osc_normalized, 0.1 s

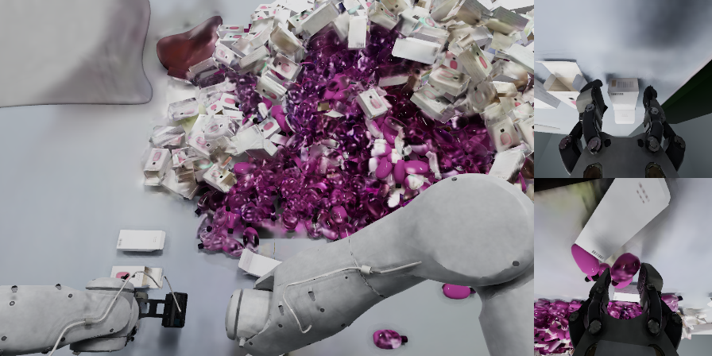R 214 24 41, 0 0 -100, 11 99 0, 48. L 218 324 24, 1 20 -98, -100 0 -1, 66. Camera 196 16 805, 43 0 -90, 0 -100 0

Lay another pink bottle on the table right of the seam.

[0.005, -0.010, 0.076, -0.001, 0.001, -0.011, 0.51, 0.004, -0.022, 0.073, 0.000, 0.000, 0.000, -0.11]
